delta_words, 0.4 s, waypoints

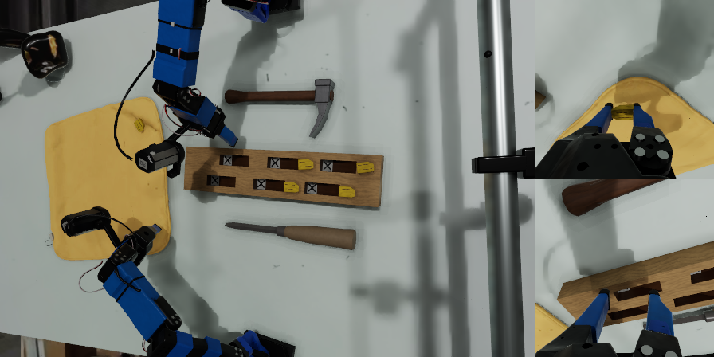R -342 614 68, -10 95 -28, 92 -2 -38, 37. L -521 652 -123, -24 95 22, -68 0 -73, 25. Camera 699, -38 93 -1, 93 38 0

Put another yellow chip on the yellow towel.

R right 57 down 3 near 25 tipaway 4 ccw 12 tipright 1 open 1 L left 18 near 4 ccw 3 tipleft 1 close 25
